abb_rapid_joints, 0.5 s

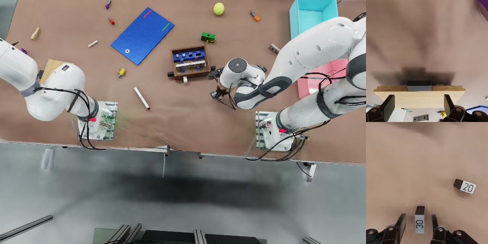R joints 26 2 39 -162 -8 164 46, 141 -187 38, 0 1 -100, 46 -89 -1, 39. L joints 62 35 6 -99 -14 89 -9, 224 920 86, -10 -70 -71, 99 -13 0, 73. Camera -246 9 1035, 22 1 -98, 6 -100 0
T_ROB_R: MoveAbsJ [26.3,1.6,39.0,-162.0,-8.0,164.0,46.2], vmax, fine, tool0;
T_ROB_R: g_MoveTo 38.7;
T_ROB_L: MoveAbsJ [62.4,35.3,6.3,-98.9,-14.3,89.1,-8.7], vmax, fine, tool0;
T_ROB_L: g_MoveTo 73.5;

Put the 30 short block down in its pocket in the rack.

T_ROB_R: MoveAbsJ [26.4,1.4,39.0,-162.0,-8.0,163.6,46.2], vmax, fine, tool0;
T_ROB_R: g_MoveTo 0.1;
T_ROB_L: g_MoveTo 73.9;
